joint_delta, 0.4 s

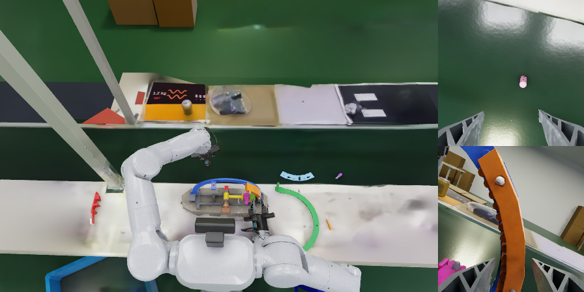R joints -105 -32 30 -118 2 -6 -69, 313 -171 155, 100 4 1, 4 -90 43, 29. L joints -16 -74 44 -73 -4 -21 -43, 541 76 156, 23 -8 -97, -25 96 -14, 46. Camera -124 -32 1317, 53 4 -85, 3 -100 -2

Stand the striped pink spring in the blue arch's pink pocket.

R500500500500500500500499 L556464518551603461542501
